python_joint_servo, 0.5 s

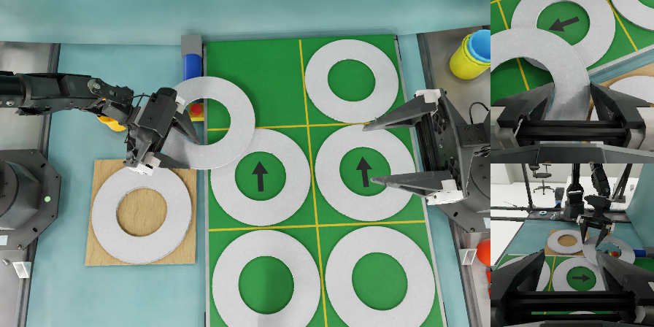R joints 1 -55 70 -3 -8 1, -7 -183 273, -3 99 -12, 100 3 2, 67. L joints 28 0 48 -75 33 113, 66 105 83, -27 -64 -72, -92 38 0, 48. Camera -160 -4 769, 28 0 -96, -4 -100 -1
right.servo_j([0.022, -0.961, 1.227, -0.045, -0.144, 0.023])
right.gripper.move(0.067)
left.servo_j([0.486, -0.003, 0.845, -1.301, 0.584, 1.966])
left.gripper.move(0.048)

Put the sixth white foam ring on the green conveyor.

left.servo_j([0.557, 0.206, 0.529, -1.154, 0.658, 1.839])
left.gripper.move(0.037)
